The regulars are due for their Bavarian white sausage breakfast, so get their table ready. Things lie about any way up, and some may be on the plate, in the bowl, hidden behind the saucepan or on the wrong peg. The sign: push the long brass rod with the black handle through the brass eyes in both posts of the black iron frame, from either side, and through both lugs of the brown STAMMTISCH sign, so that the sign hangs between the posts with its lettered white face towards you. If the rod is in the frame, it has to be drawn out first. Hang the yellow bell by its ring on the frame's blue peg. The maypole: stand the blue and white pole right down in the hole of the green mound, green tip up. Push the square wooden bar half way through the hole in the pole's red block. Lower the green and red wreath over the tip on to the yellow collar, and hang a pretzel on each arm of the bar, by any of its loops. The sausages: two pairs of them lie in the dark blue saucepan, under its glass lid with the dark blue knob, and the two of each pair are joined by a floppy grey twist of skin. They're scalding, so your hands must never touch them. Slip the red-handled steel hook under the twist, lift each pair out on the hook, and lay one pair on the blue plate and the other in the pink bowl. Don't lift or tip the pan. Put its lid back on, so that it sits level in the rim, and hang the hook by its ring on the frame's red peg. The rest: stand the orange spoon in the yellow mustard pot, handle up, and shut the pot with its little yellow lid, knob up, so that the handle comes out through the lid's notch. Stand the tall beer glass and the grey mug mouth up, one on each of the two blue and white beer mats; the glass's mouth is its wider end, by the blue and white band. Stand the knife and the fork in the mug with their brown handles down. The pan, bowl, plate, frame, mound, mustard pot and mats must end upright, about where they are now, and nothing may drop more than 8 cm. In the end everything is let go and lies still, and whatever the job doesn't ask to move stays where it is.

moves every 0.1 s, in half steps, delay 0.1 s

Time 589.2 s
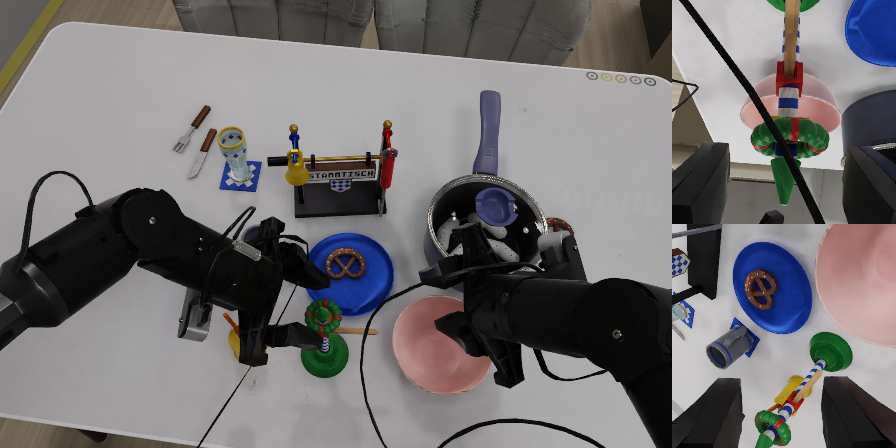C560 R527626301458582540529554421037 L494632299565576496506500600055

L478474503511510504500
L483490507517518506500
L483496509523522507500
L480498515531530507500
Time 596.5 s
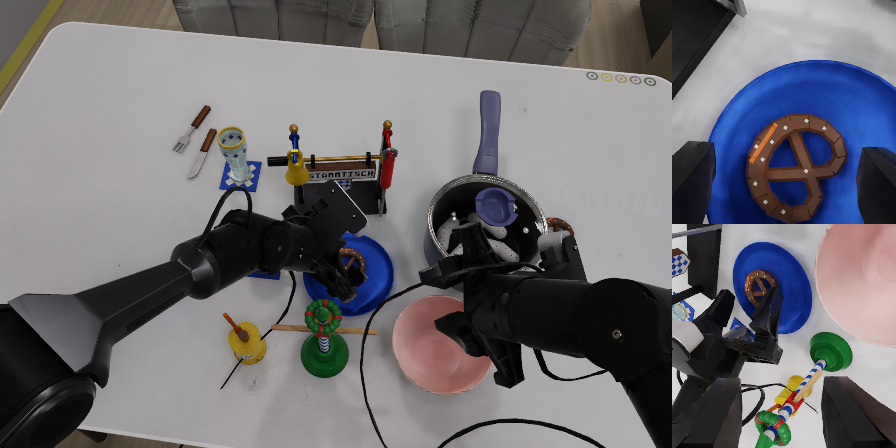C560 R527626301458581540529554421037 L502668333544584532555504416069

L510526497
L507520495
L507514493
L507512491
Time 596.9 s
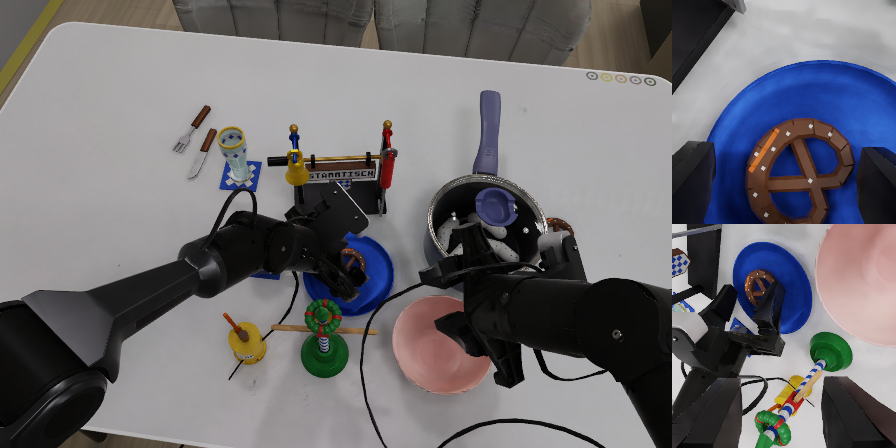C560 R527626301458581540529554421037 L503670334543584532555504416069

L505510491
L505510491
L505512491
L505510491
L505506491
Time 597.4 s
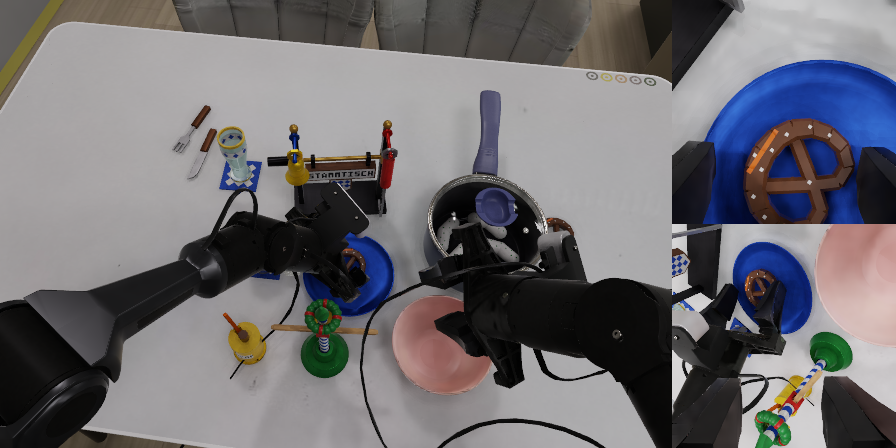C560 R527626301458581540529554421037 L503670334544584532555503416069

L503506493498502502460
L501504496498502502460
L498502498498500502460
L497504496498500502460
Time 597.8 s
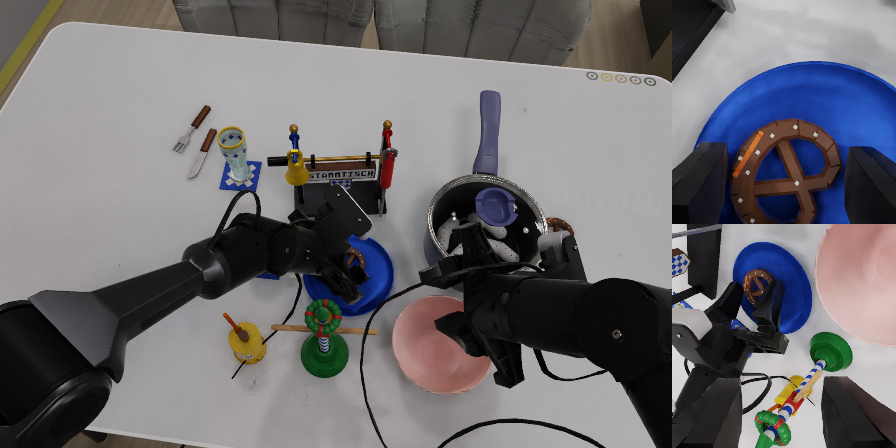C560 R527626301458581540529554421037 L504671333544584531554503416056

L497504496498500502460
L498502498
L498502498
L498502498
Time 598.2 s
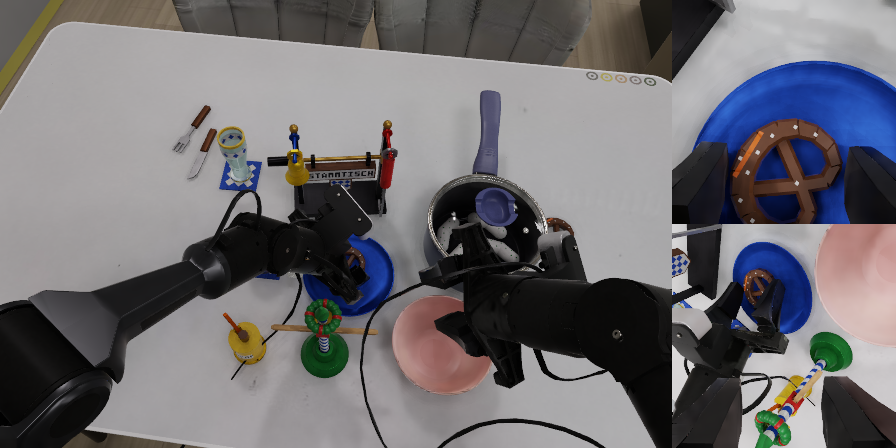C560 R527626301458581540529554421037 L504671333543585531554503416056

L498502498
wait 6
R507502505501498494500
R512504512502494488500
R520506523505490479500
R527506532508484471500
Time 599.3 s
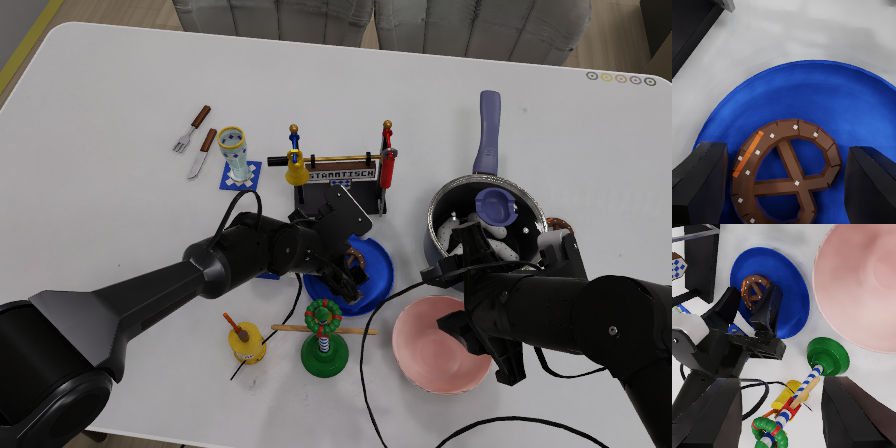C560 R528627302460583540531553421037 L504671333543585531554503416056

R534506539511480462505
R541506543510478458505
R543506542510478456510
R543504544509478454509
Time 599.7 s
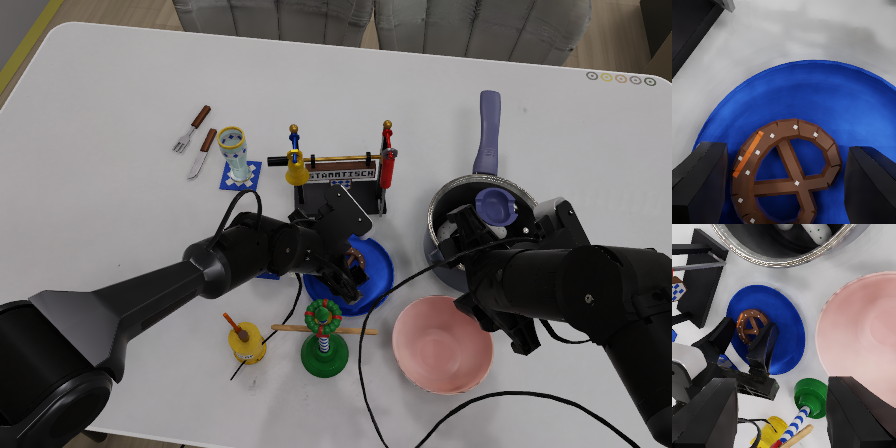C560 R533629309472587540548549427043 L504671333543585531554503416056

R543502546509476454512
R543502546509476454509
R545500548507478454512
R545496548507478454509
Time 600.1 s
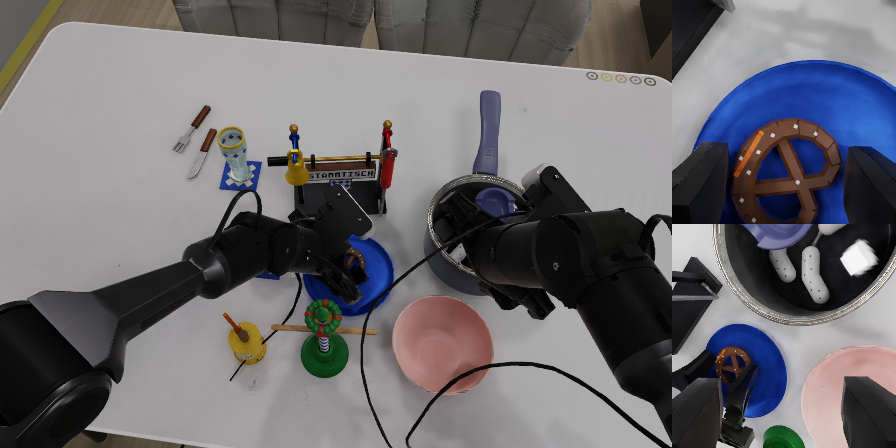C560 R539632317486590541566539436059 L504670333543585531554503416055

R546492550509478452512 L500504500500500500460
R546490550509478452509 L500504500500500500460
R548488550509480452508 L500504500500500500460
R547486548509480454500 L500504500
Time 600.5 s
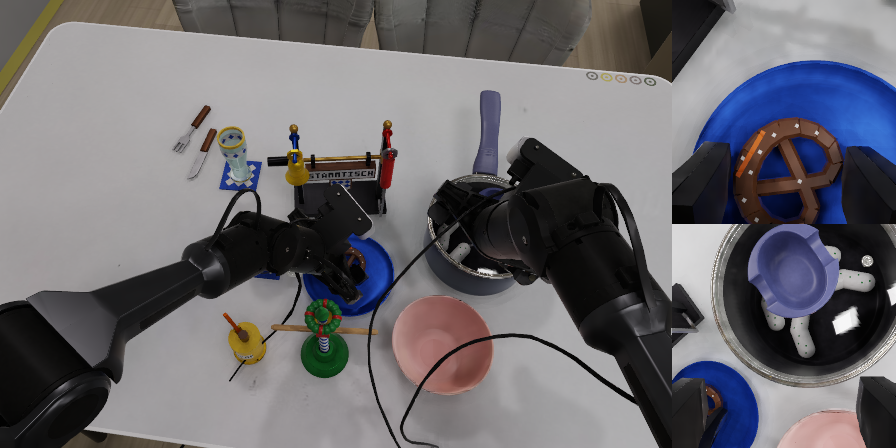C560 R544634325501591542580524446075 L504670333543585531554503416054

R545482544510482456500 L500504500
R540478541510482460500 L500504500
R535476533509486466500
R532474528508490473500 L500504500
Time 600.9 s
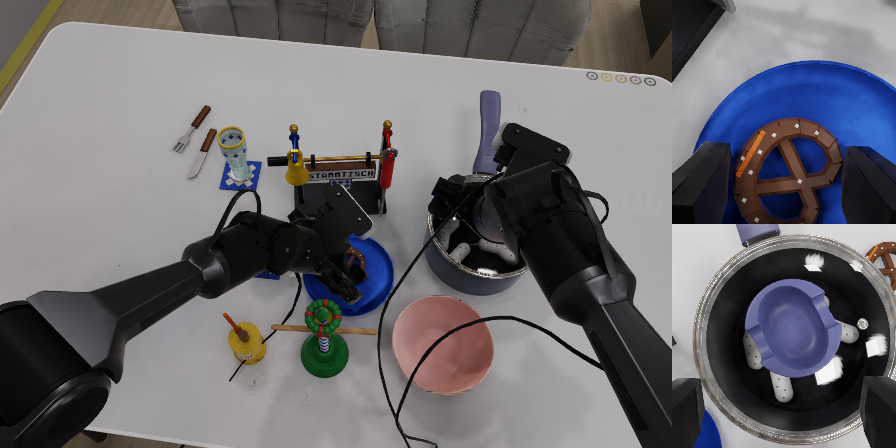C560 R548637332513589544589509455078 L504670333543585531554503416054

R525470521509492478500 L500504500
R522468515510494482500 L500504500
R520466509508496487500 L500476500
R517464508508498489500 L500450500
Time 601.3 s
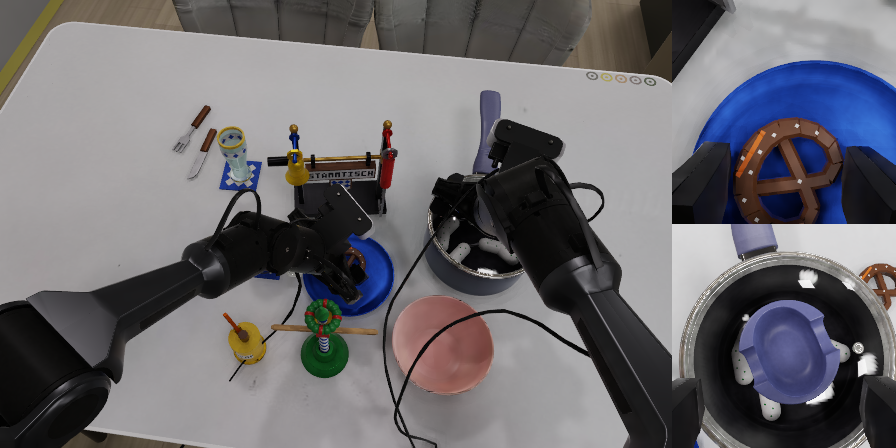C560 R550638334517588544591503458078 L504670333543585531554503416053

R517464508508498489500 L505440493493492495490
R517464506508498489500 L511434494490482487460
R517464506508498489500 L515426494483472482467
R514468502507498493500 L517414493480466477485
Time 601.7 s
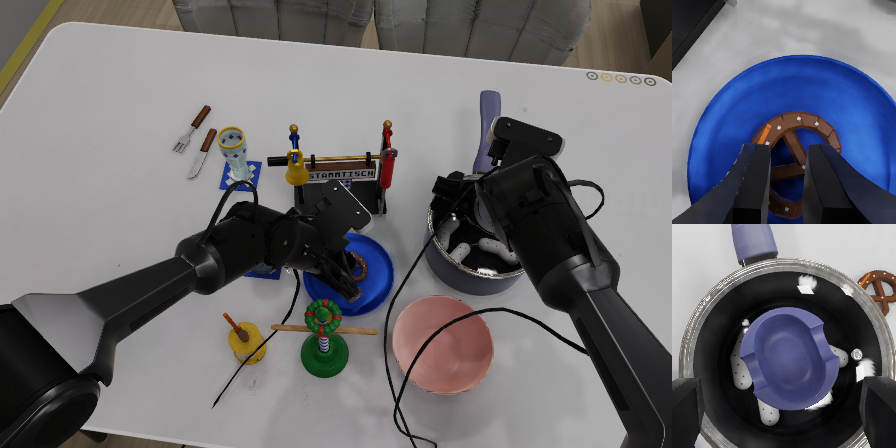C560 R550637335519587545591502459078 L503666331542587527559497419008

R510474501505500495500 L513406490478466475500
R500500500500500500500 L500500500500500500500
R500500500500500500500 L500500500500500500500
L501500504
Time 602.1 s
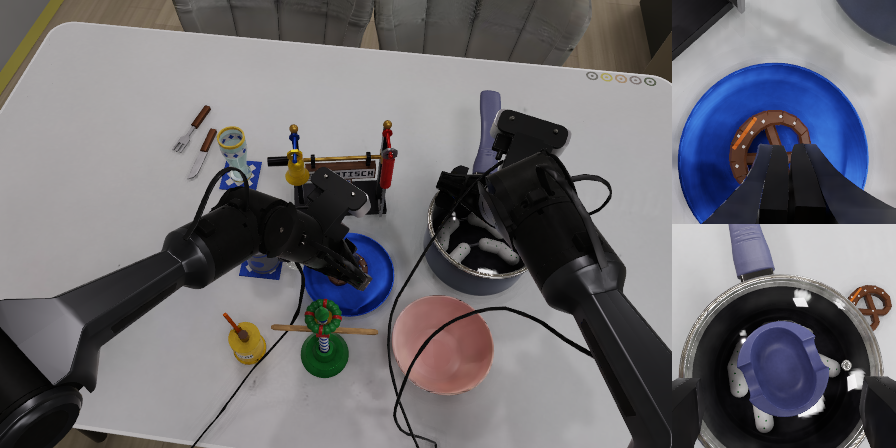C560 R551634336520586547591501459078 L503660328542587523567487427000

L503486506
L505484507
L505484505
L505484505
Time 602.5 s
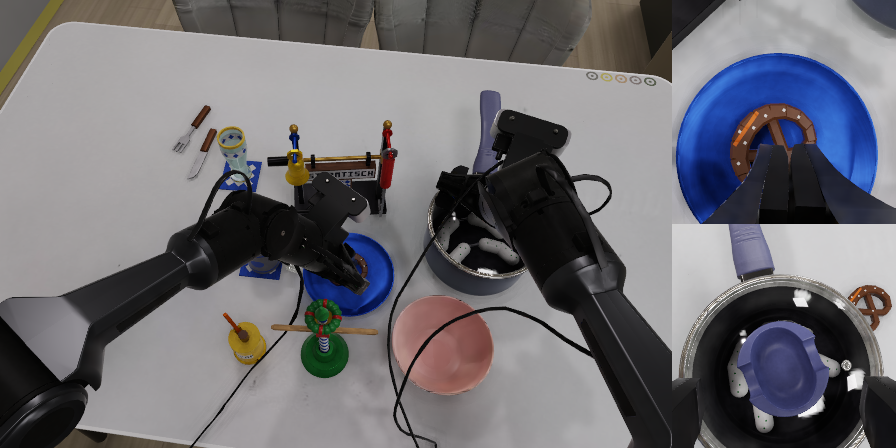C560 R551634336520586547591501459078 L503662328542588523567487427000

L505484507
L503484508
L505484505
L505486505
L505488505
L505492505
L503494504
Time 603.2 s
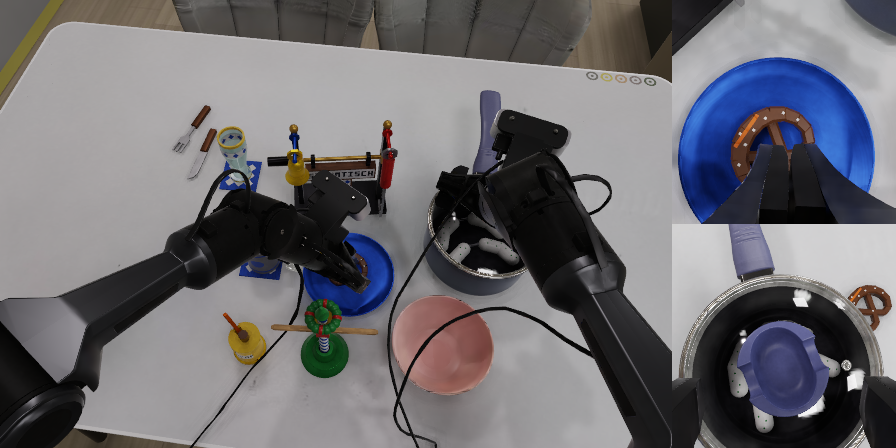C560 R551634336520586547591501459078 L503661328542588523567487427000

L502496502
hold
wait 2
L499502506506500501519
L496502511511500504519
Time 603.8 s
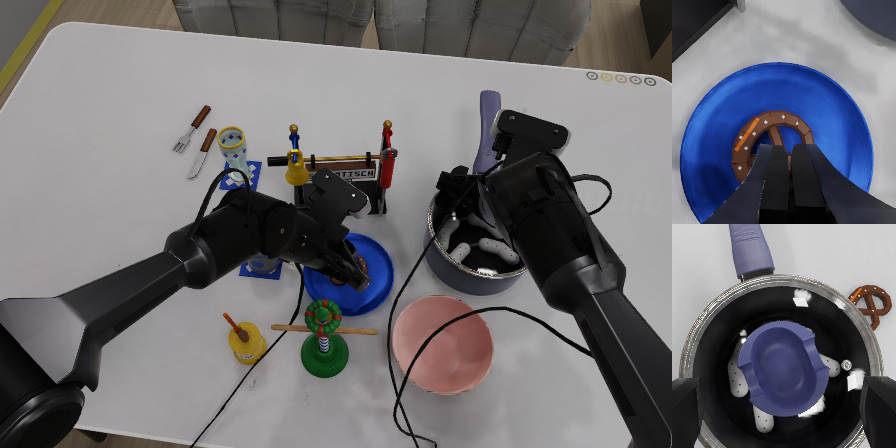C560 R551634336520586547591501459078 L503660329543587524567487427004

L489508506515502506540
L483514496516504510540
L486518490511504508537
L490518487509504509518
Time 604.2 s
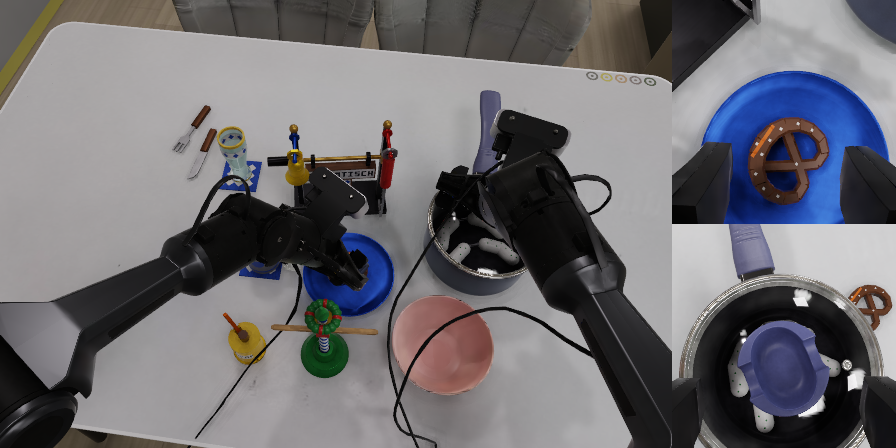C560 R551634336520586547591501459078 L502660330541586531568494427058

L492518485507504507505
L494518485505504505500
L494516489503504506500
L495512493
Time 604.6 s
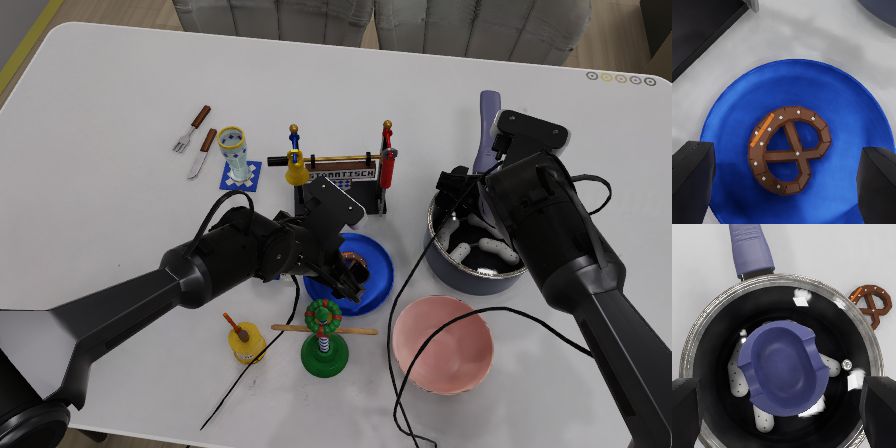C560 R551634336520586547591501459078 L501661329540585533567497426069

L495510495
L497510494
L497512494
L497512494
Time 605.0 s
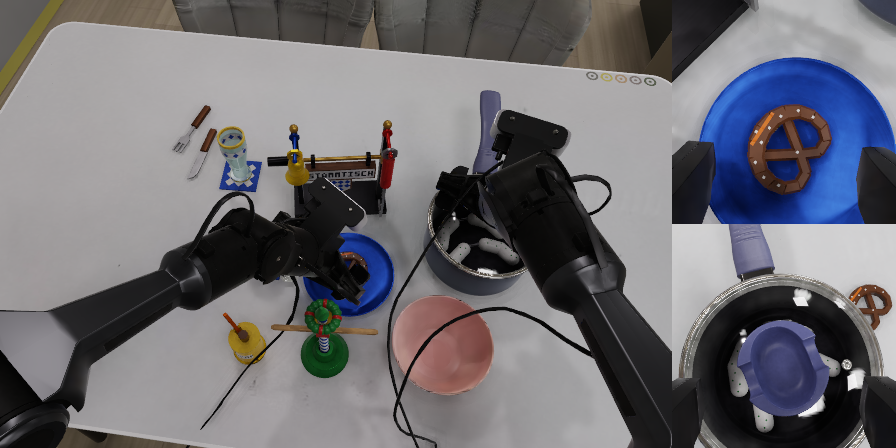C560 R551634336520586547591501459078 L501661329540585533567498426069

L497510494
L497506496
L498504498
hold
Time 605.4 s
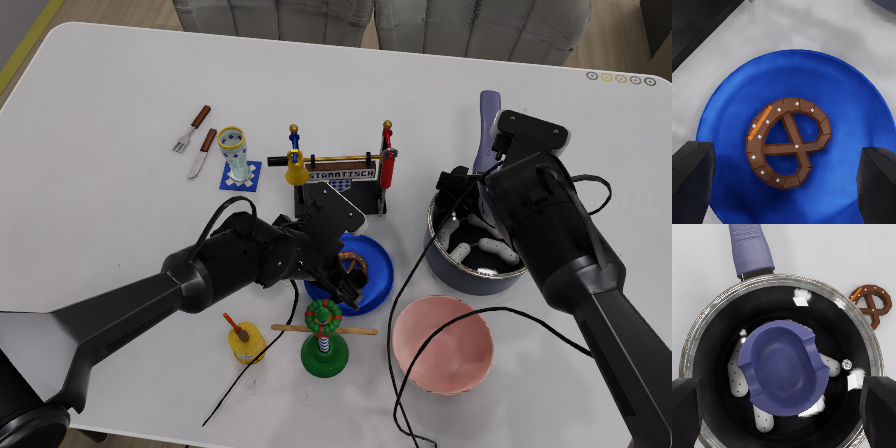C560 R551634336520586547591501459078 L501662328539586533566499425069

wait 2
L507514505
L512524510
L516530512
L516530512
L516522512
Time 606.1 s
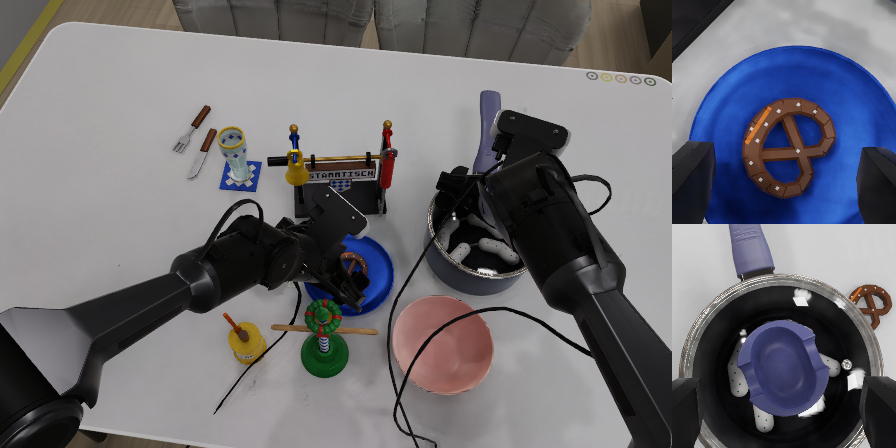C560 R551634336520586547591501459078 L501666329538586533566499425069

L514518512
L512514512
L512514510
L511508508
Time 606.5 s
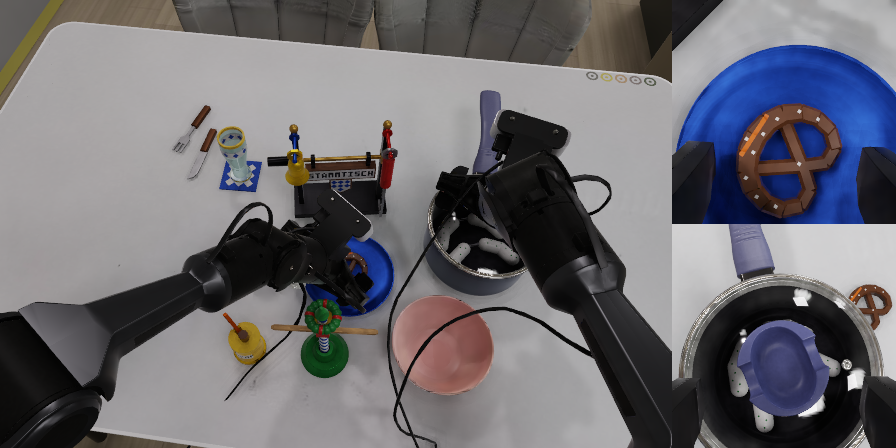C560 R551634336520586547591501459078 L503669330538586533566499425069

L511508506
L511508506
L509506507
L507504507
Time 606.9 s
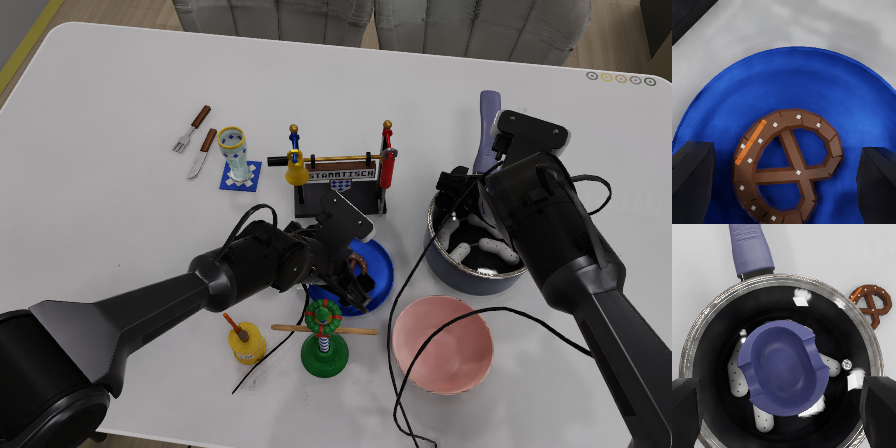C560 R551634336520586547591501459078 L504671330538586533566500425069

L505502505
L505500505
L505500505
L505500505
L505498503500500498460
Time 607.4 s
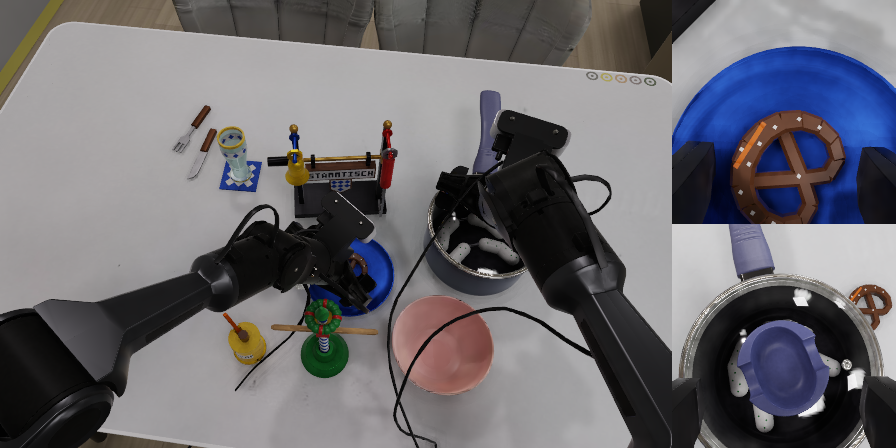C560 R551634336520586547591501459078 L504671330538586533566500425069

L502498502500500498460
L500500502498500498460
L500500502500500500460
L500500500500500500460
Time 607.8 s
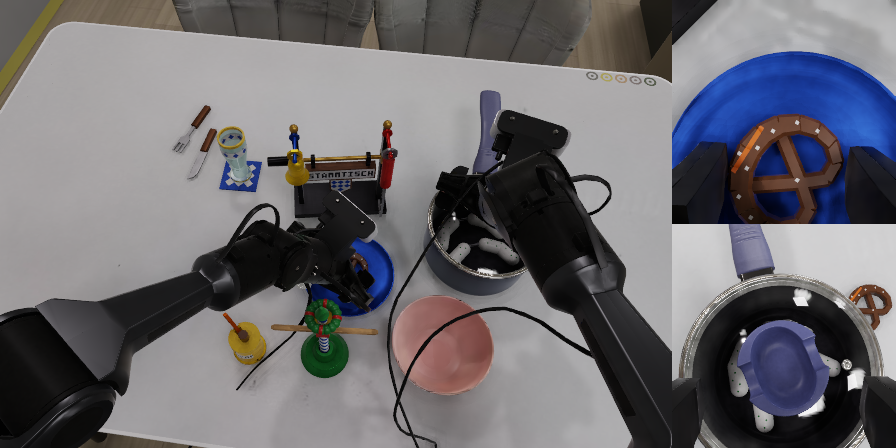C560 R551634336520586547591501459078 L505671331539586533566499424057

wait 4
L498480500
L498462500
L498458498
L498458500
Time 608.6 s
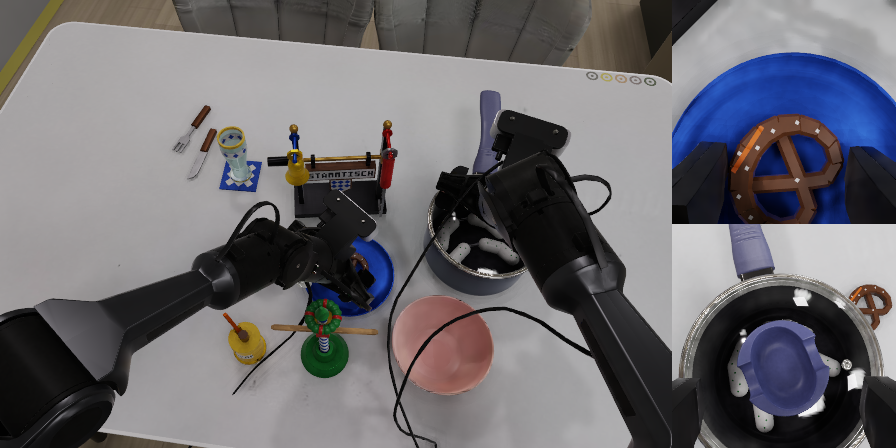C560 R551634336520586547591501459078 L505670330539586532565499424057

L498470502
L498482502
L498486500
L498488502
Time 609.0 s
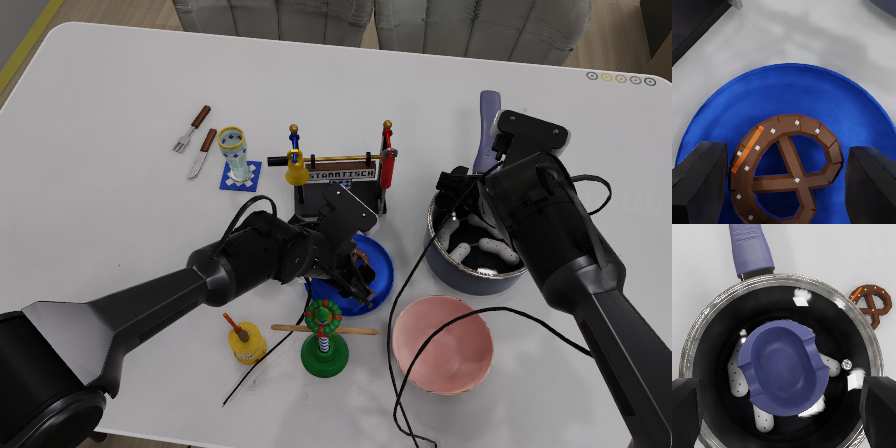C560 R551634336520586547591501459078 L505667330539586532565499424057

L498488502
L500490502
L500492502
L500496500
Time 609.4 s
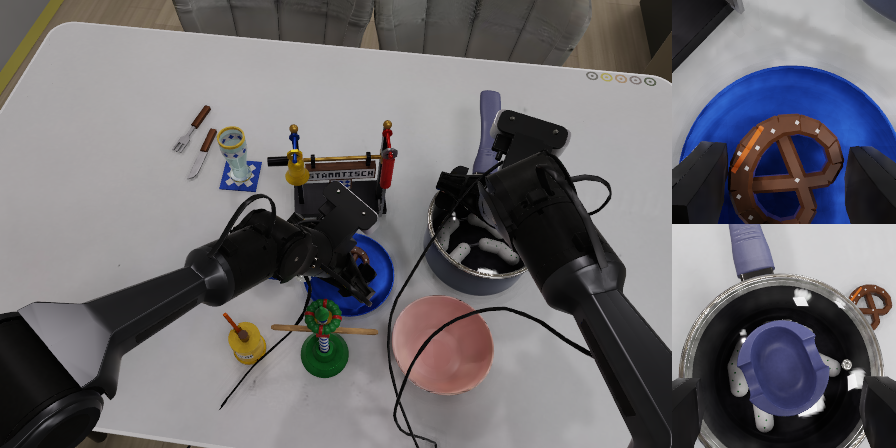C560 R551634336520586547591501459078 L505666330539586533565499424057

hold
hold
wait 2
L500492500496496499490
L500482500491492495490
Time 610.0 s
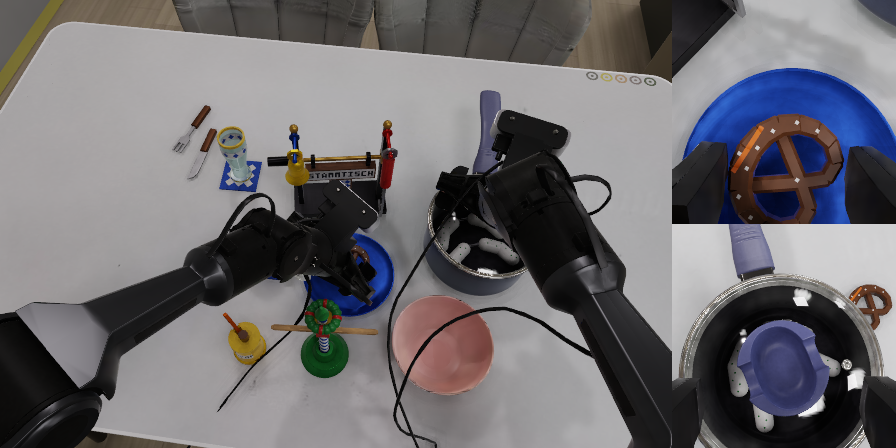C560 R551634336520586547591501459078 L505665331539586533566499424057

L499462496484484490490
L499446494480478487490
L495438482473472482490
L492436473469470480490
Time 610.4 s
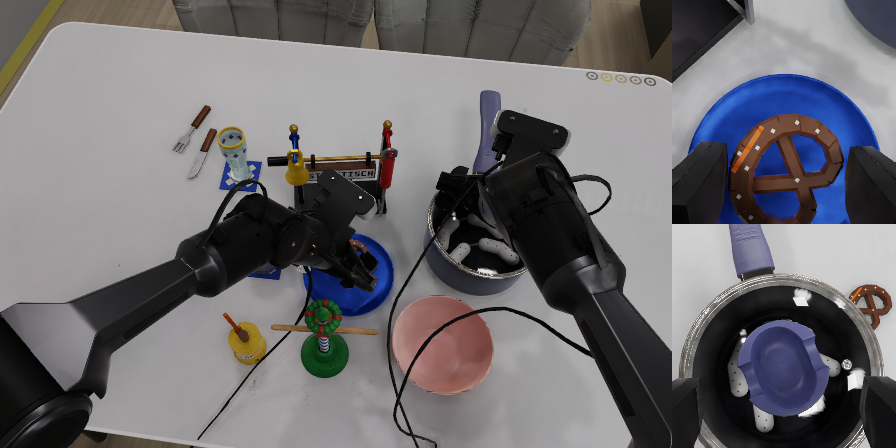C560 R551634336520586547591501459078 L504659330540587530571491430057

L487444466465468479490
L482452462463468479490
L478464461461470480490
L474478459459470480490
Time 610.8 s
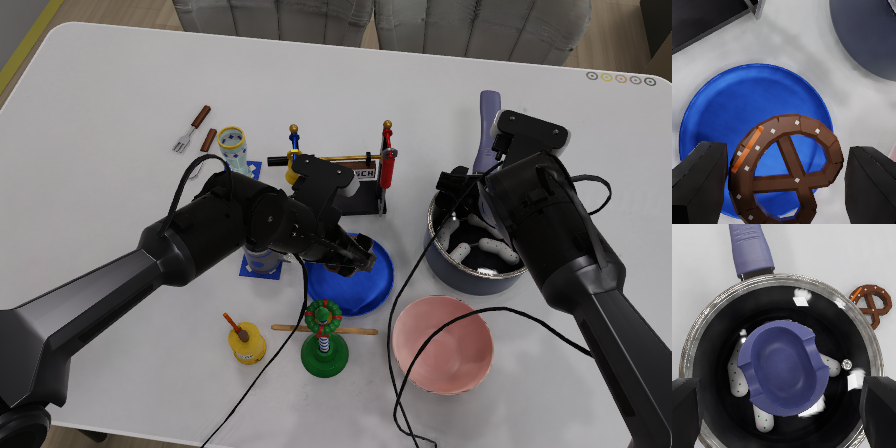C560 R551634336520586547591501459078 L502648326545586524580473447057

L472494460457470480490
L472502460455470482490
L472504462455472480490
L472506462455472480490
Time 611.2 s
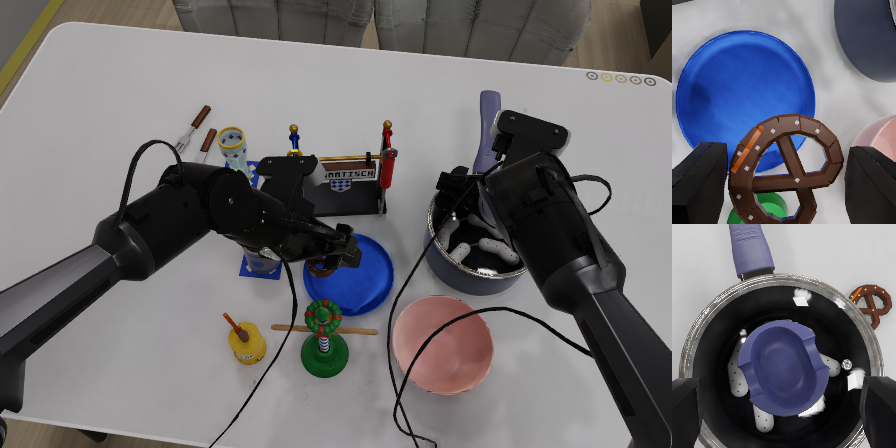C560 R551634336520586547591501459078 L497644322550585516584457468057

L472506462453472481490
L474506461452474479490
L476504461450474479490
L478504461450474479490
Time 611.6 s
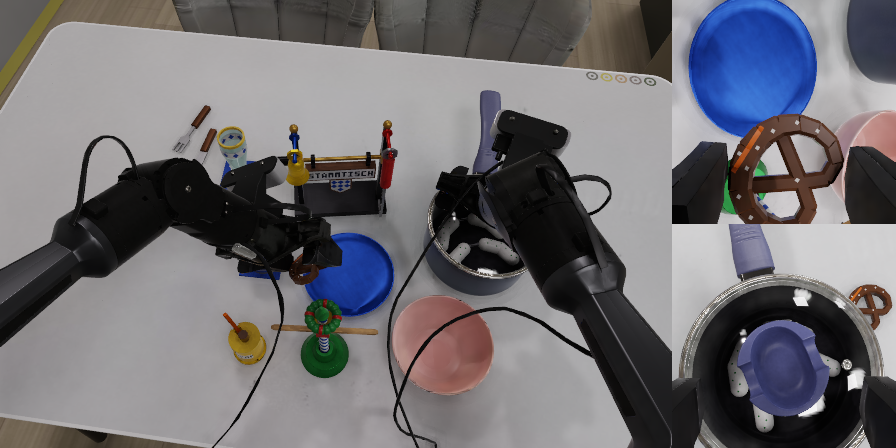C560 R551634336520586547591501459078 L491642319556582509583444491057

L480502460450474477490
L480500459448474477490
L480498459448474475490
L482498458448474475490
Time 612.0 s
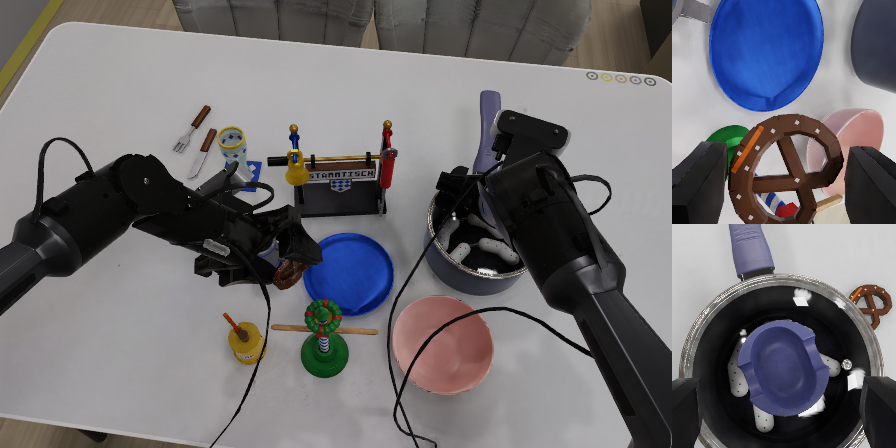C560 R551634336520586547591501459078 L486641317563578504576437515057

L484496458448476473490
L486496458448476473490
L488494457449476471490
L490492457449476471490
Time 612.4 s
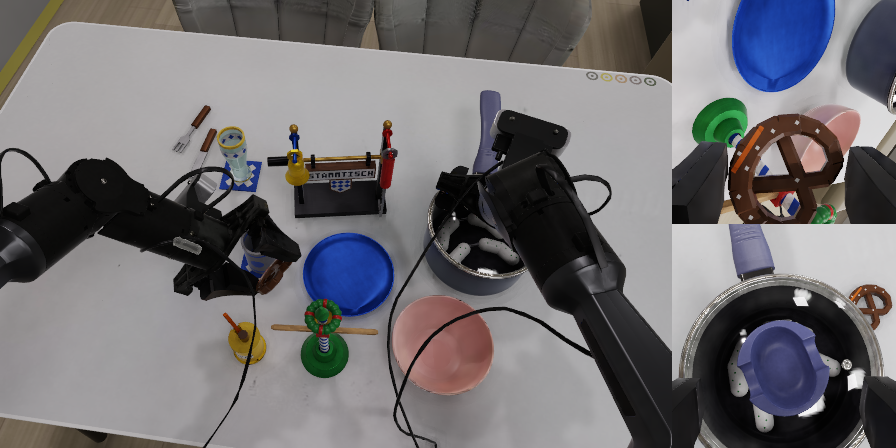C560 R551634336520586547591501459078 L480639314570572502566435539057

L493494454449476469490
L497494454447476469490
L499496454447476467490
L499494454447476467490
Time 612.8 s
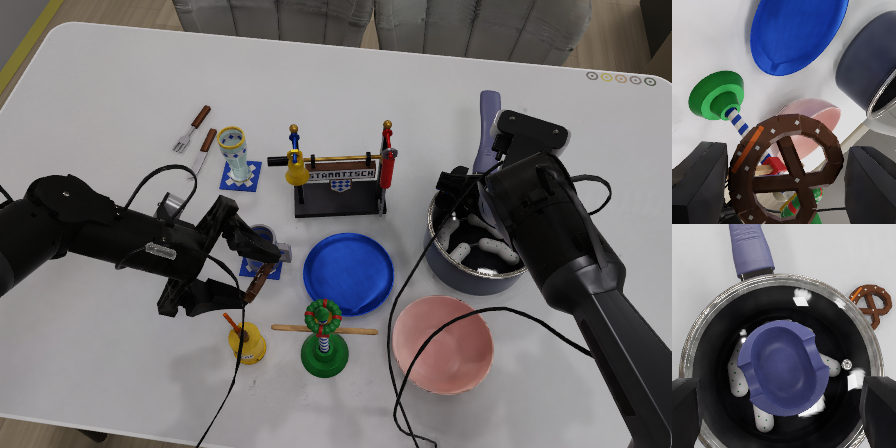C560 R551634336520586547591501459078 L476638311576565503551438560057

L497494454446476465490
L497492454446476465490
L495492454446476465490
L493492454448476465490
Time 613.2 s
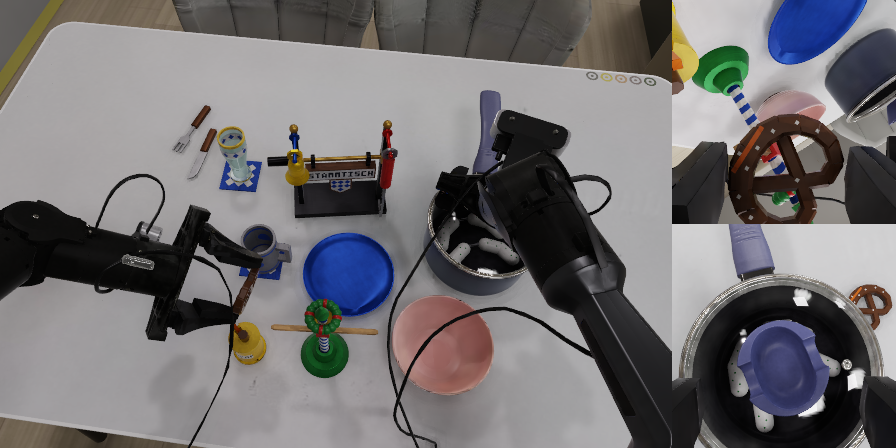C560 R551634336520586547591501459078 L472638308581558506533446578057

L501500453448476465490
L509508454448478465490
L517506463457488468490
L522506470466492473490
